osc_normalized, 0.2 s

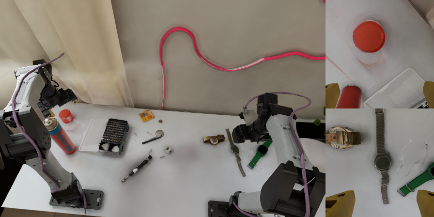R 265 -346 127, 11 3 -99, 19 -98 -1, 64. L 336 435 130, 9 1 -100, 68 -73 6, 88. Camera -95 -19 878, 53 2 -85, 8 -100 2

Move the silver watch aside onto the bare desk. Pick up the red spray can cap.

[-0.001, 0.001, -0.087, -0.007, 0.038, 0.024, -0.25, 0.030, 0.045, -0.071, -0.013, 0.039, 0.100, -0.75]
